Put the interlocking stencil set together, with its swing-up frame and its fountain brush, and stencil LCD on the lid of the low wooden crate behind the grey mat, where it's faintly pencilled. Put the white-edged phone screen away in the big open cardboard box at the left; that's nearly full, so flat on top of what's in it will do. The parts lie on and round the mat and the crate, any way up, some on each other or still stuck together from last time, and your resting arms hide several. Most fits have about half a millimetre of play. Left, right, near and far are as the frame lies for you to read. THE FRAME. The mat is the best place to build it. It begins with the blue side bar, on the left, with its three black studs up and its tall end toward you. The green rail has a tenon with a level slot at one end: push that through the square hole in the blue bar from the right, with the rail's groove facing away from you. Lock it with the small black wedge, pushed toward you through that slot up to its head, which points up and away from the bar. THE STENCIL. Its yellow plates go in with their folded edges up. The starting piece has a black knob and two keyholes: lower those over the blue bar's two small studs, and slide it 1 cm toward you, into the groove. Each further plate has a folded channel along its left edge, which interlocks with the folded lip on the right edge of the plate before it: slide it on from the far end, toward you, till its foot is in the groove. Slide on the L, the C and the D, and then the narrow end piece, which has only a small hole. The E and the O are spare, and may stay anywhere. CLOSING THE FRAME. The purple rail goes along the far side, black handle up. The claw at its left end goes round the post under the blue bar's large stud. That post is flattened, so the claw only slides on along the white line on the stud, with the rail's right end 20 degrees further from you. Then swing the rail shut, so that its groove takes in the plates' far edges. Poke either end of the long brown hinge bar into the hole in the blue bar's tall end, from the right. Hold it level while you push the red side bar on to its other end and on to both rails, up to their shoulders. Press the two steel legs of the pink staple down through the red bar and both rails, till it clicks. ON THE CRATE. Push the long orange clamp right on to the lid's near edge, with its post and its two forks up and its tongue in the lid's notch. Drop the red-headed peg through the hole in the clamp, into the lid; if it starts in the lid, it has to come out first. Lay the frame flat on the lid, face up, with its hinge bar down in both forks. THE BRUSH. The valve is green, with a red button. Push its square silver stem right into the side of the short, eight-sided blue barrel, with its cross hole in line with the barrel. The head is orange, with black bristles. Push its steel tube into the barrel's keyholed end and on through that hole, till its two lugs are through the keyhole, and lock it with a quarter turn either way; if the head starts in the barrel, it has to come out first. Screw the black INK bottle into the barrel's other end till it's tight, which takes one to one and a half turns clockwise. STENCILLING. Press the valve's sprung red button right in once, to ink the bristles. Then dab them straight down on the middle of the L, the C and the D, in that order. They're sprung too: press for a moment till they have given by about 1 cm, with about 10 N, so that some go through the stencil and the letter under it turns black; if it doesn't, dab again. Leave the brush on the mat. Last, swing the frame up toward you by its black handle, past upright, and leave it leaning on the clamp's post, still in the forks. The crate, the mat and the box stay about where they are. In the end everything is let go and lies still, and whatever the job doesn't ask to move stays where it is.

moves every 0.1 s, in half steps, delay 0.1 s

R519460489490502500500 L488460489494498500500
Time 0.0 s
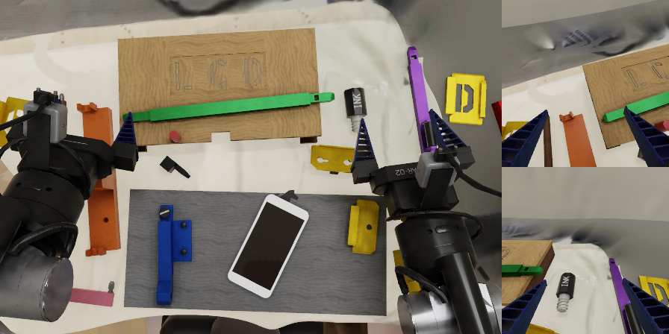C584 R555666287487526596599498514104e571627155 L443666288513556582599502483103e430632167

R537420478482502499500 L475422479488496501500
R551396474480504499500 L463398476490496502500e432486535
R558408469474504499500 L457406468486494501500e416480542
R556428469476504497500 L454428466484494503500
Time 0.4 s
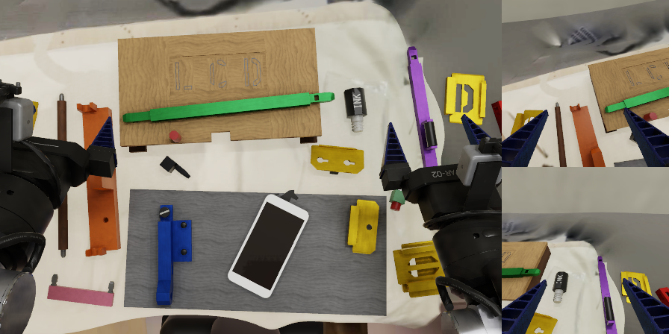C584 R563653281490542590599500511104e580623153 L438653282510565576599500486103e423631171

R551446474478504495500 L459442468484496501500
R545460474478504497500 L457454468484494501500
R549460476478502497500 L455454470486494503500
R551462474478502499500 L456454466484494501500e432460539
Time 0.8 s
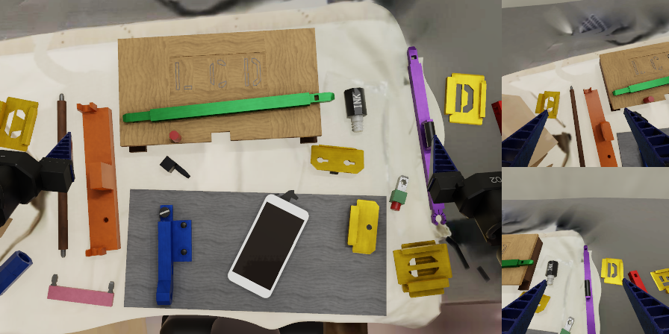C584 R574643275493558581600501509104e593616158 L429642274507574567600500490103e413626180

R551462476480504497500 L455456468484494501500e424452534
R551464474478504497500 L452456466484494505500
R551462474476504497500 L456456466482494503500
R553464477478506497500 L455458468484494501500e400402505
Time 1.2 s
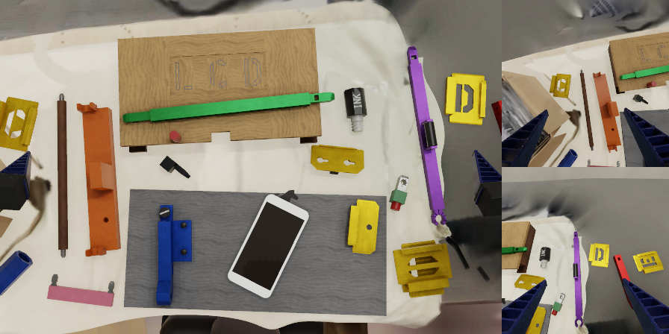C584 R584637268495571570600501507104e604606164 L421634266504583556600499494103e399616186

R553466477478506497500 L452460466482494503500e414400496
R553468475478506499500 L452462464482494503500
R549468478480504499500 L455464470484494503500
R533478486488502499500e526452509 L473476481490494502500e466438490
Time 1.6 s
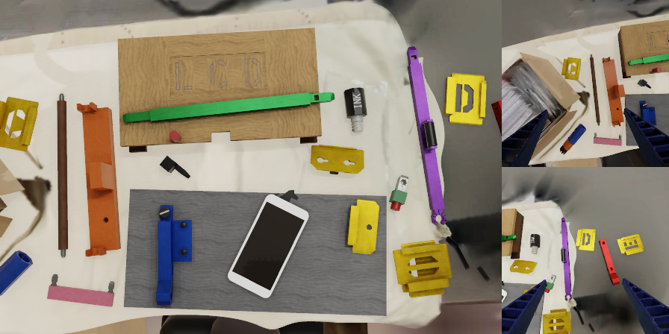C584 R595630262498583555600501503104e613595170 L411625258501590543600500498103e382597186

R527482489490502498500e522452503 L486490493e477456485
R527488485488504499500 L496500498
R525486487490504500500
R518488491490502500500e514458503 Le485466483
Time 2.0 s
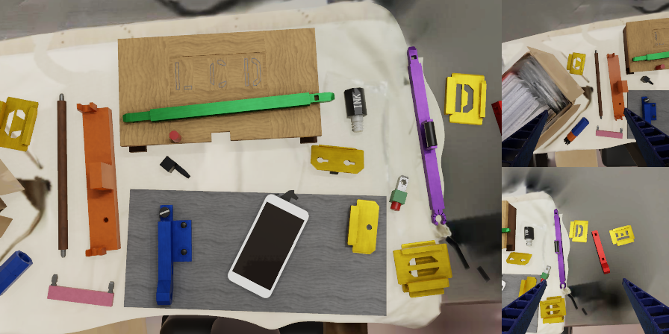C584 R599627260499587550600501501104e616588171 L409623257500591542600500500103e378590185

R516488493492500500500e516454499 Le479454479
R516492493494502498500 L496504496
R512494493494502500500
R510494492 Le485454483
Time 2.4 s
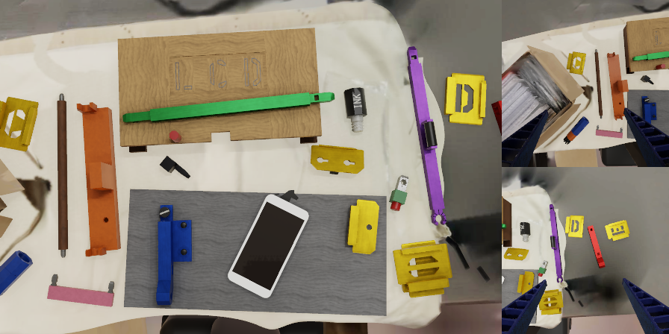C584 R602625258500589545600500501104e618581172 L409624257500591542600500500103e376585183

R514492495496500500500e508468496 Le481440479
R510494494494500500500e508464496 L498502498
R508498496
Le494476492
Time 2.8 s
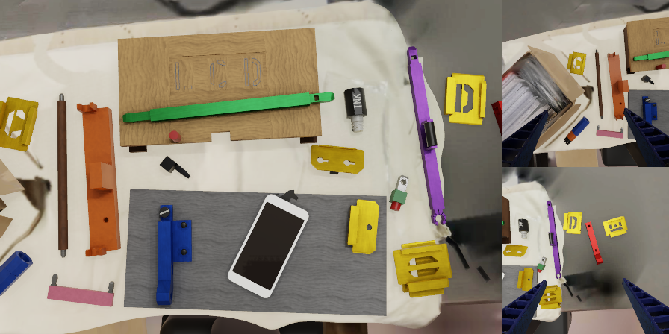C584 R604623257499591543600500500104e620576172 L409623257499591542600501500103e375580181

Le494476492
hold
hold
hold
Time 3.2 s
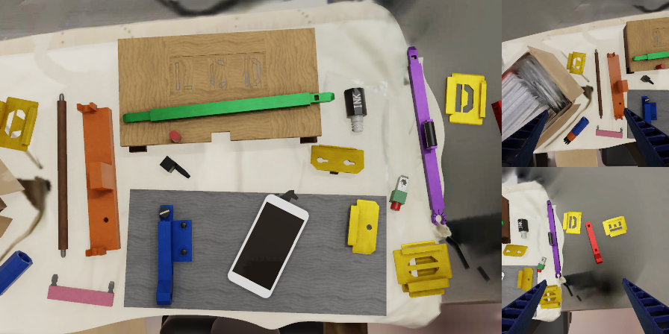C584 R604623257499591542600500500104e620576172 L409624257500591542600500500103e374578180

hold
hold
hold
hold
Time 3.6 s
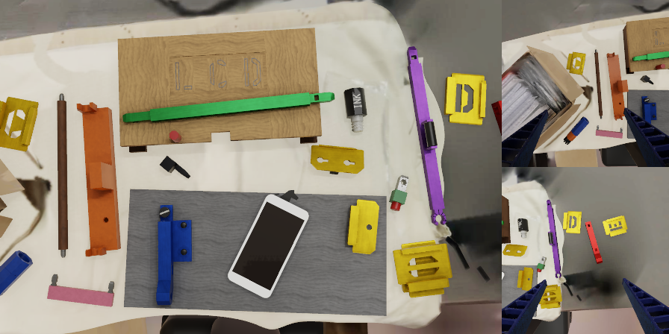C584 R604624257499591542600500500104e620576172 L409623257500591542600500500103e374577181

hold
L524514493496504500500
L551528486494508502500
L565532483494510504500
L541518490496508502500e499468522
L538518492496508502500e501468526
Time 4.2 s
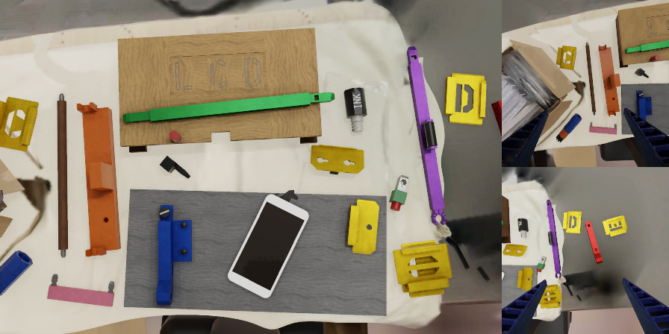C584 R604624257499591542600500500104e620576172 L418628254501592538600501496103e374576186

L549528486494506504500
L565534483492510504500
L540518492496508502500
L540518492496508500500
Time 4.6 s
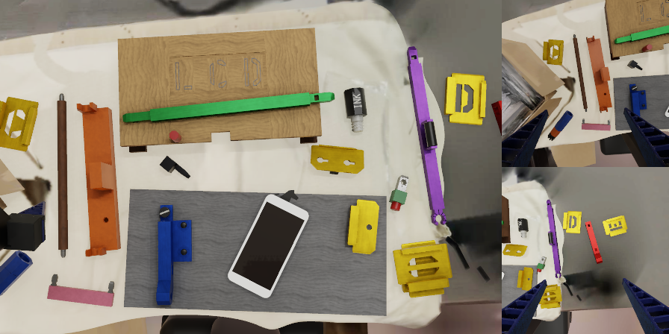C584 R604624257499591542600500500104e620576172 L428634252501594534600502492103e376575194

L553526489494508502500e522516549
L567532483492510502500e529520561
L536518492496508502500
L538518492496508502500
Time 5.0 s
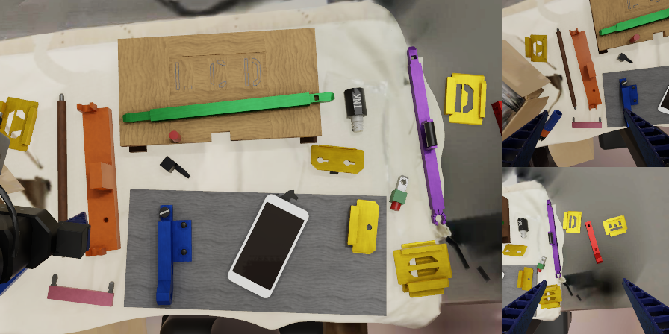C584 R604624257499591542600500500104e620576172 L438639249502596529599502487103e381580204

L551526488494508502500
L565532483492510502500e539518556
L536518492496506502500e520486537
L536518494498508502500
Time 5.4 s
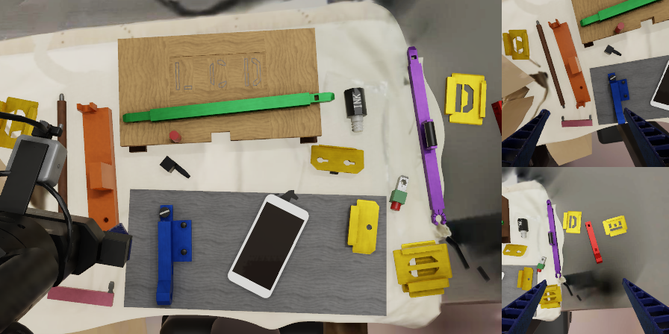C584 R604624257499591542600500500104e620576172 L448645246503597525598502482103e388585212

L551528488494508502500
L565534483492510502500
L536518494496504502500e526490535
L536518492496506502500e524480535
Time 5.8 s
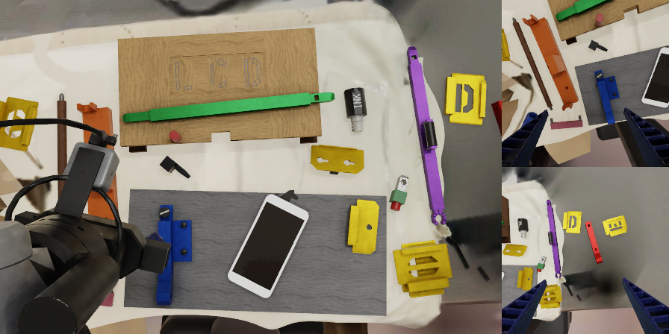C584 R604624257499591542600500500104e620576172 L458650244503598521597502478103e395588218

L546526492496508502500
L565532483492510500500
L536518492496506502500
L536518494496506502500e533488530
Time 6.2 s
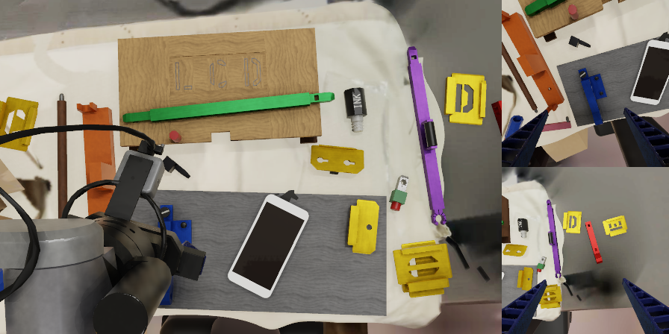C584 R604624257499591542600500500104e620576172 L467655241504599517596501473103e402589225

L549528490494506502500e546490534
L561532487494510502500
L534520492498506502500
L536518494496506500500
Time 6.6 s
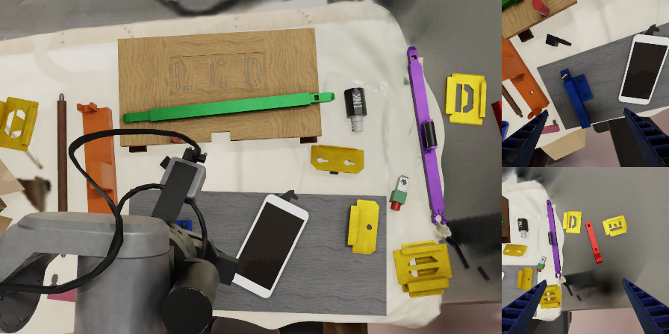C584 R604624257499591542600500500104e620576172 L477660239504599512595501468103e412590230

L551526490494508500500e549502522
L563532485494510500500e561504525
L534520494498506502500
L536520494496506502500
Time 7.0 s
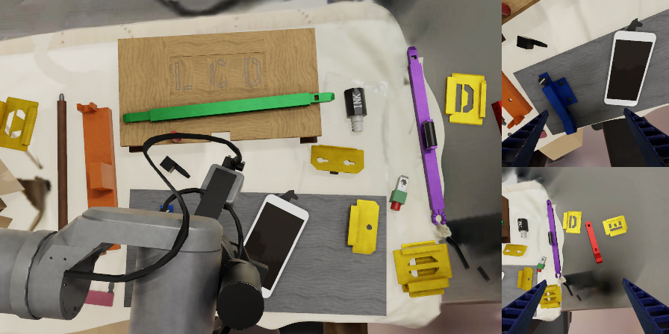C584 R604624257499591542600500500104e620576172 L486665236504600508593499464103e421592233

L551526490494508500500
L557530487494508500500
L534520494
L528514495498504500500
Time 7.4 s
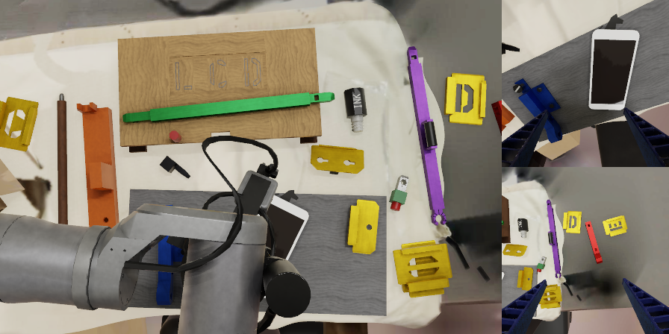C584 R604624257499591542600500500104e620576172 L496670234505600504592497460103e430595234

L530516495498506500500e532498506
L530516493498506500500e532496506
L522512497498504500500
L518508497
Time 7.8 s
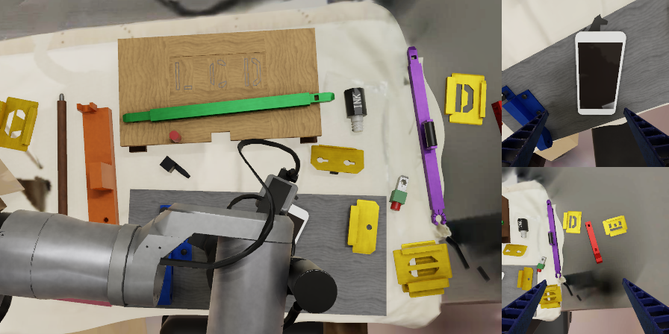C584 R604624257499591542600500500104e620576172 L502673233505600502590496457103e435595235

L514506499498504500500
L514506499
L512506499
L514506497500502500500
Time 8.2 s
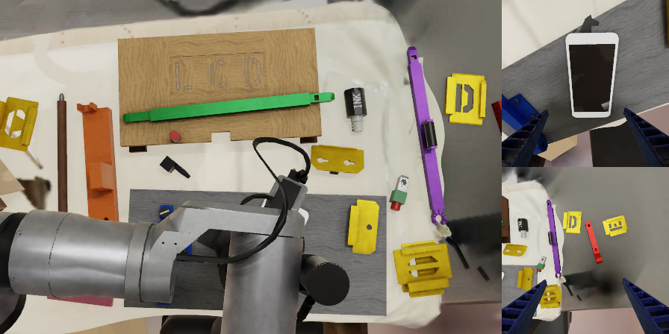C584 R604624257499591542600500500104e620576172 L504675232505600500590495456103e438596235

L514506499500504500500
L508504500
hold
hold
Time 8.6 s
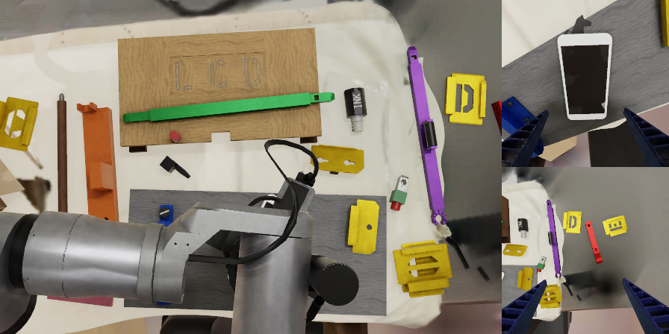C584 R604624257499591542600500500104e620576172 L506676232505600499589495455103e440597234

hold
L504520502
L504536500
L500534496
L500528496
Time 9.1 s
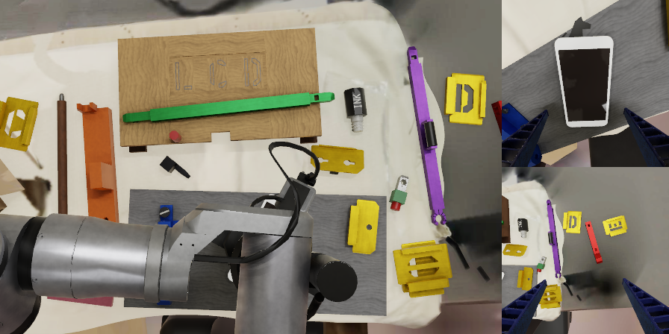C584 R604624257499591542600500500104e620576172 L507680232505600500589495454103e441598234

L502524498
L500522498
L500518498
L500518496
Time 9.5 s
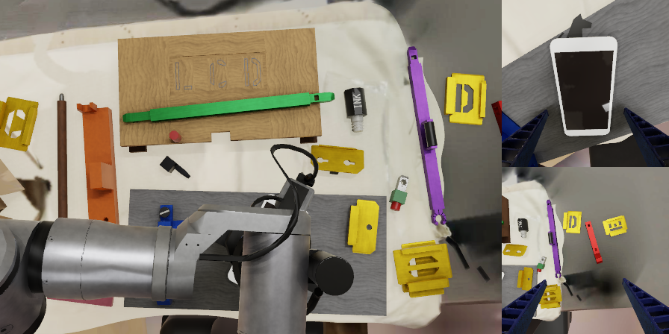C584 R604624257499591542600500500104e620576172 L507685232505600500589495455103e442600233

L500516496
L498510498
L498510498
L500512498
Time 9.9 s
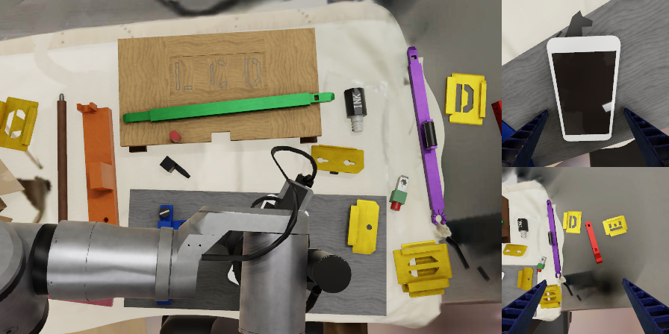C584 R604624257499591542600500500104e620576172 L507687232505600500589495455103e442601232

L500508496500498500460
L500504498500498500460
L500502498500500500460
L500502498500500500460
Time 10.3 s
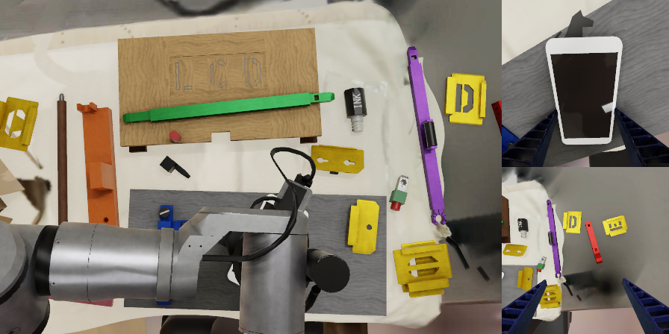C584 R604624257499591542600500500104e620576172 L508688232505600501589495455078e442602232

L500502496500500500460
L500502496500500500460
L500502498
L498502498
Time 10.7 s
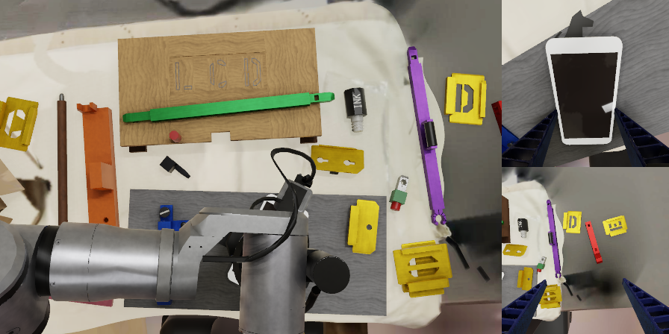C584 R604624257499591542600500500104e620576172 L508688232506600501589495455078e442601232

L498502498
L500502498
L500500498
L498500498
L498502498
L498468498
L498434498
L476420507500484500490
L445426509500470500490
L427438511498466500490
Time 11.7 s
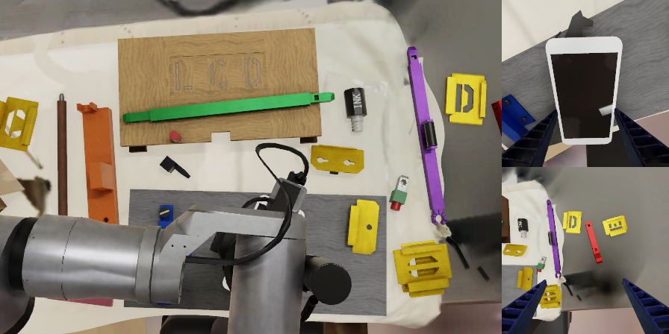C584 R604624257499591542600500500104e620576172 L503677232505600500593496463078e437598234

L432446507498464500490
L434458507498464500490
L438462505498468500490
L454474504500478500490
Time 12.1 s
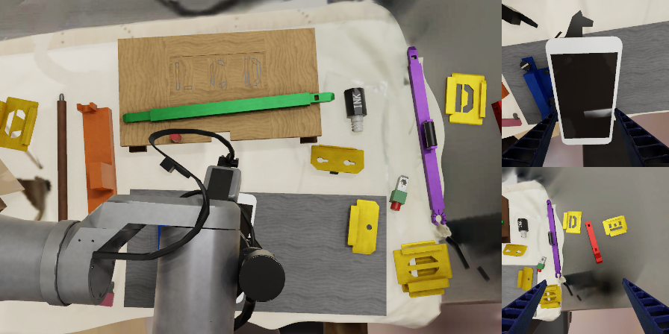C584 R604624257499591542600500500104e620576172 L489667234504600500599496489078e422593233

L456478506500478500490
L442476505498470500490
L454480506500478500490e454470490
L454484504500478500490e455470488
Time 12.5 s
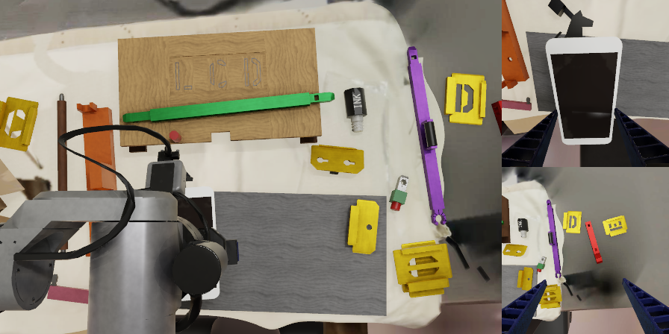C584 R604624257499591542600500500104e620576172 L478662235504600500600496508078e411590230

L442482507500470500490
L456488506500478502490
L458490502498478500490
L440490505498468500490
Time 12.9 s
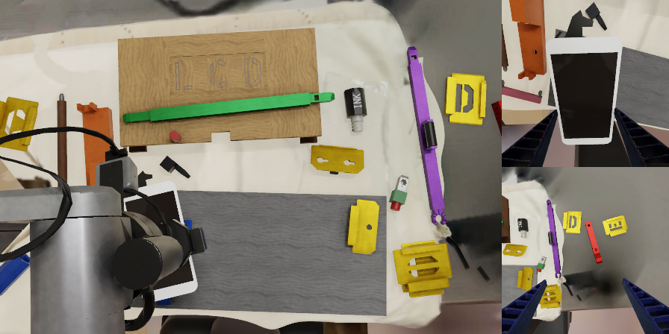C584 R604624257499591542600500500104e620576172 L469659236504600500597496526078e402585226

L454494508500476500490
L460496502500478500490
L442496505498468500490
L456496504498478502490
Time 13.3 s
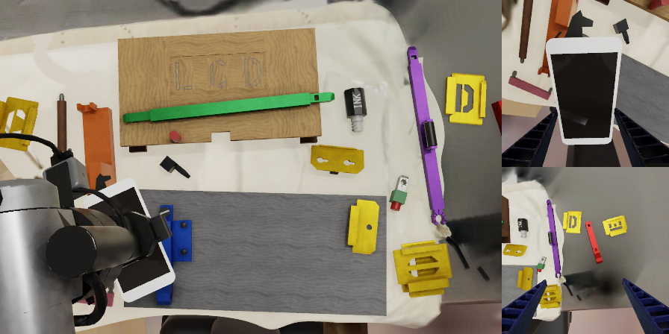C584 R604624257499591542600500500104e620576172 L456658237503600500588497548078e392581219

L458498504500478500490
L442498505500468500490
L452498504500476502490
L458498504500478500490
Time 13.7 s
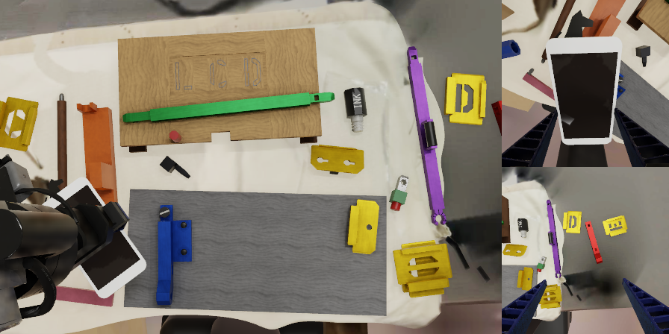C584 R604624257499591542600500500104e620576172 L447658238503600500579498561078e386576213

L442498507498468500490
L454498506498478502490
L458498506500478500490
L442498507500468500490
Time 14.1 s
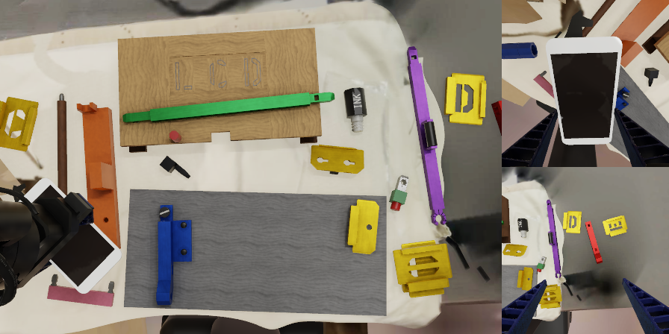C584 R604624257499591542600500500104e620576172 L438658239503600500568498574078e381572207

L452500506500476502490
L456500506500476500490
L440498507500468500490
L450498506500476502490
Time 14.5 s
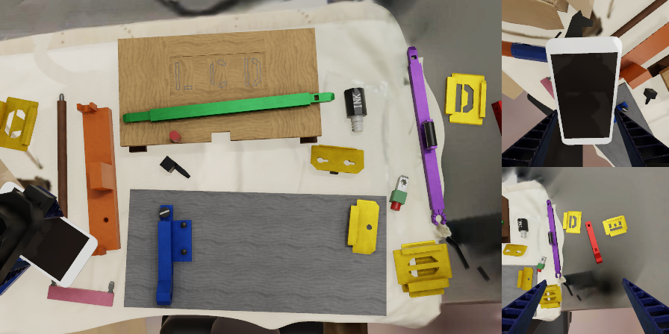C584 R604624257499591542600500500104e620576172 L428658240503600500552499586078e378566200

L456498506500476502490e491488476
L442498507500468500490e489480471
L454498506500478500490
L454498506500476502490
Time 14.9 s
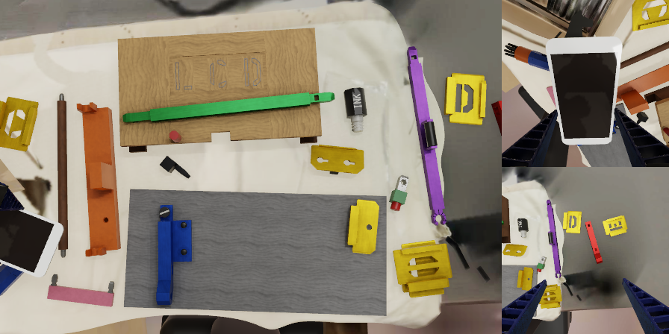C584 R604624257499591542600500500104e620576172 L416658241502600500533499594078e375561194

L442498507500468500490
L452498506500478502490
L454500506500476502490
L441500509500466500490
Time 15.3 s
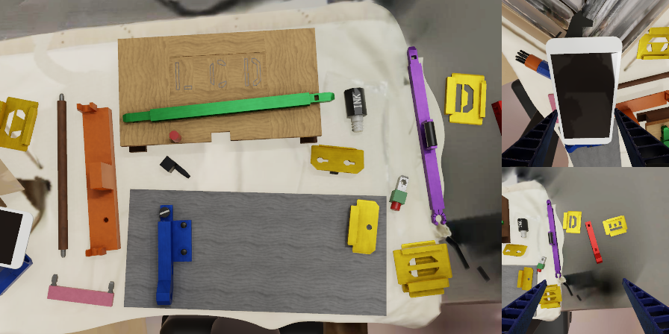C584 R604624257499591542600500500104e620576172 L407658242502600500517500599078e375558192

L450498508500478502490
L452500506500478502490
L442502505500468500490
L452500504500476502490
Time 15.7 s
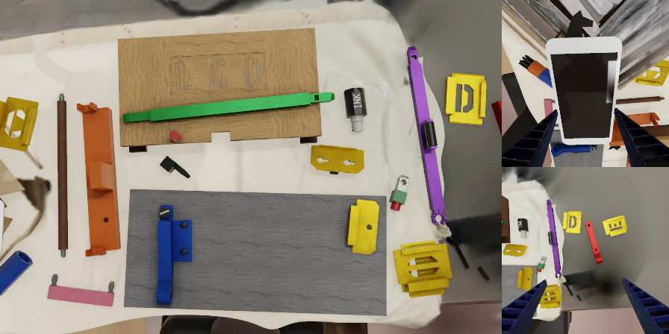C584 R604624257499591542600500500104e620576172 L397659243501600500497500600078e375555190

L454500504500476502490
L440502507500468500490
L450502506500476502490
L452500506500476502490
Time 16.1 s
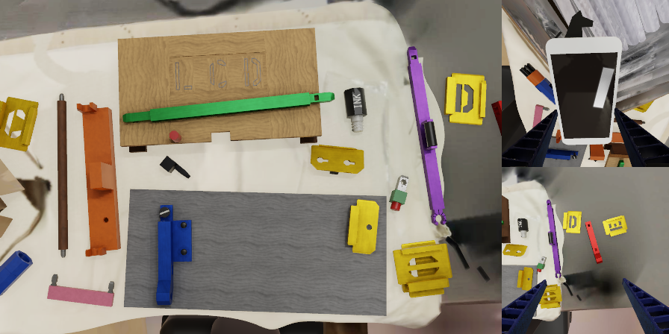C584 R604624257499591542600500500104e620576172 L386659244501600500478500598078e375554188

L440500507500468500490
L454500506500478500490
L454498506500476500490
L444498507500468500490
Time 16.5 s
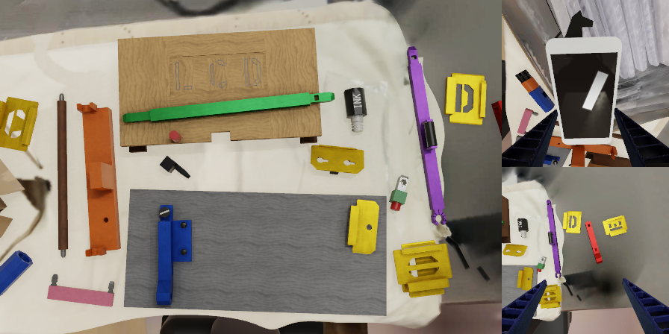C584 R604624257499591542600500500104e620576172 L376659245501600500461500592078e374554188

L452498504500476502490
L464498502500480500490
L462496504500478500490
L458494504500480502490
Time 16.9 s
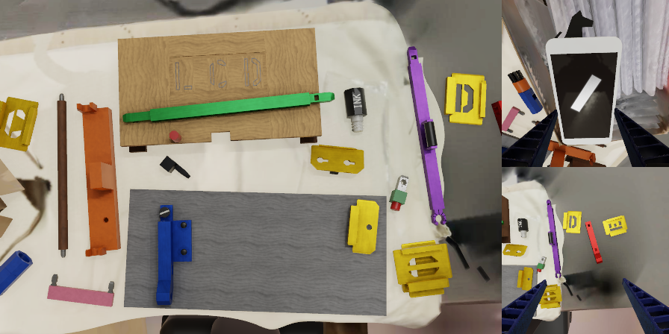C584 R604624257499591542600500500104e620576172 L367659246500600500445500584078e374556189

L472496505500484500490
L482504505500490500490
L488510505500494500490
L492510506500494500490
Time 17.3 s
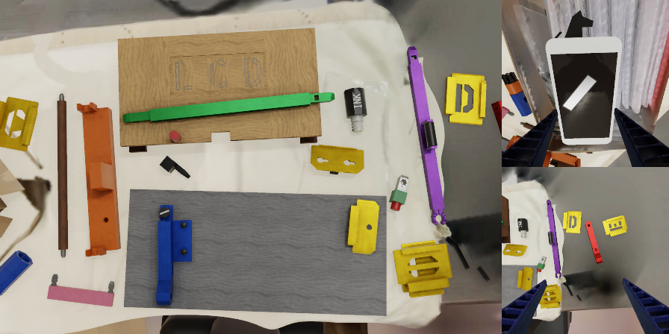C584 R604624257499591542600500500104e620576172 L361660246499600500437500578078e374558189

L492508504
L492508504502496500490
L492510504502494500490
L492510502
